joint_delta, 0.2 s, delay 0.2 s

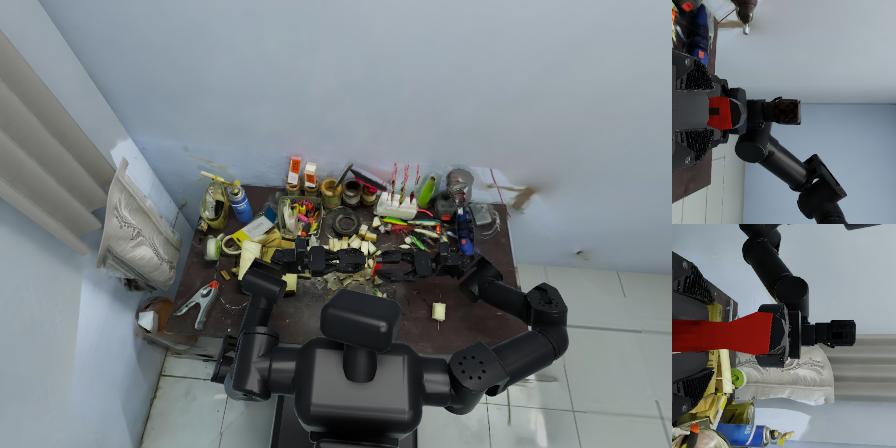R joints -77 -62 114 -98 -73 -38 52, 363 -61 213, -11 99 -1, 99 11 0, 26. L joints -1 21 -4 -130 23 33 -66, 358 -3 262, 12 -99 -2, -99 -12 0, 0. Camera -120 46 1336, 49 3 -87, 8 -100 1

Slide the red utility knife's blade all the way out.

R500499499498500498500474 L486508475508506491520500
